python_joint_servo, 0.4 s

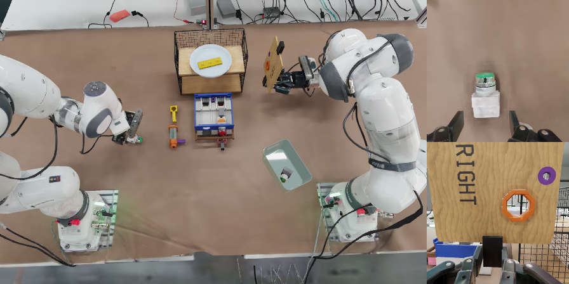R joints 39 48 -41 -120 107 65 -156, 500 -237 137, -3 100 0, 100 3 0, 26. L joints 9 0 -34 -166 1 166 79, 309 385 42, 0 0 -100, -97 25 0, 58. Camera -185 17 1055, 40 -1 -91, -4 -100 -1
right.servo_j([0.683, 0.838, -0.708, -2.088, 1.861, 1.130, -2.716])
right.gripper.move(0.026)
left.servo_j([0.154, -0.005, -0.585, -2.895, 0.021, 2.902, 1.373])
left.gripper.move(0.058)

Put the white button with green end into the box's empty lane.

right.gripper.move(0.000)
left.servo_j([0.156, 0.077, -0.545, -2.872, 0.227, 2.943, 1.184])
left.gripper.move(0.057)
